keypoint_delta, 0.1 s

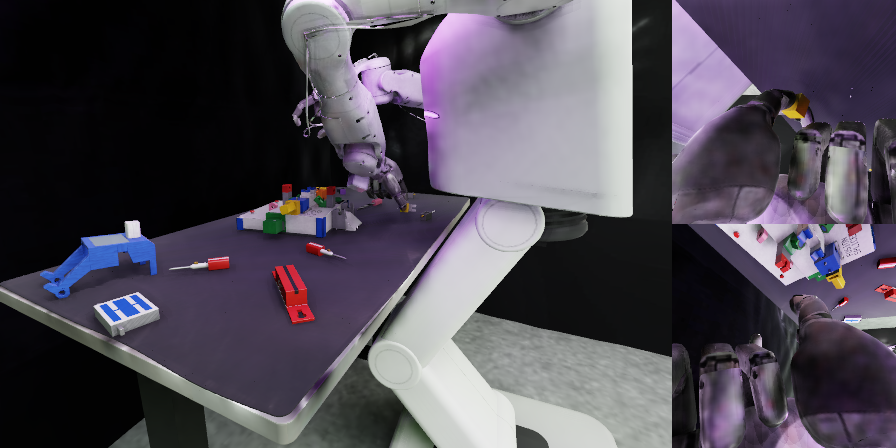R -67 -7 958, -46 89 -7, 87 43 -24, 54, tips -44 -63 202, -42 -126 201, -18 -75 99, 1 -78 90, 19 -87 80. L 182 198 903, 37 93 -4, 13 0 99, 13, tips -40 85 193, -39 107 194, -17 75 101, 3 76 93, 21 82 84. Camera 243, 0 26 97, 100 0 0

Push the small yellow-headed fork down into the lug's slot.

R483518506509511493523504495t500500500i500500500 L500500500499500489502500511t500500500i500500500r500500500
